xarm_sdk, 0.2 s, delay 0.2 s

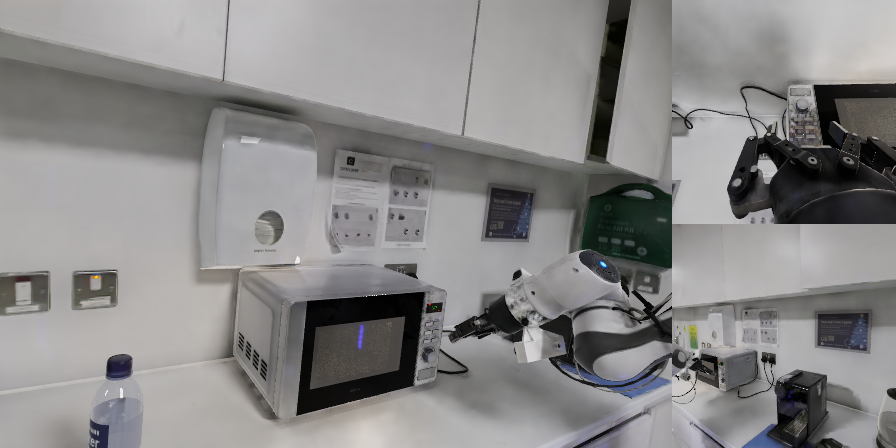R 436 250 164, 75 3 -66, -3 100 1, 88. Camera -150 950 469, 87 -49 -9, -48 -87 10
arm.set_servo_cartesian([436.4, 249.9, 163.8, 179.3, 48.4, -178.9])
arm.set_gripper_position(850)

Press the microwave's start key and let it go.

finish()
